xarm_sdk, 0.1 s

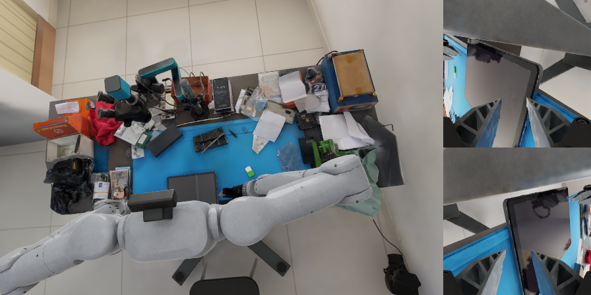R 99 -93 35, 5 78 -63, 18 61 77, 26. L 96 164 32, 8 -77 -63, -17 61 -77, 27. Camera 15 -232 1143, 26 10 -96, -11 -98 -14
right.set_servo_cartesian([99.4, -92.9, 35.4, 129.1, -6.6, 171.1])
right.set_gripper_position(266)
left.set_servo_cartesian([96.4, 163.9, 32.0, -129.3, -4.9, -170.0])
left.set_gripper_position(273)

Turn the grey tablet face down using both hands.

right.set_servo_cartesian([89.8, -93.2, 34.7, 127.4, -2.0, 173.2])
right.set_gripper_position(328)
left.set_servo_cartesian([88.1, 166.6, 33.6, -127.2, 0.0, -171.2])
left.set_gripper_position(327)
